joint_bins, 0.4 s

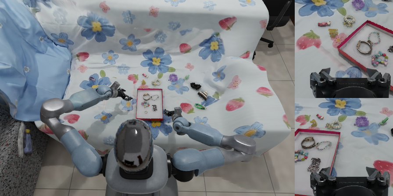R joints -4 19 -56 126 94 -11 51, 478 -218 108, 71 10 -70, 13 -99 0, 89. L joints -41 -45 95 -90 -90 23 6, 598 113 109, 40 -46 -79, -75 -66 0, 90. Camera -137 -48 1365, 49 1 -87, 1 -100 0

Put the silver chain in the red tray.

done
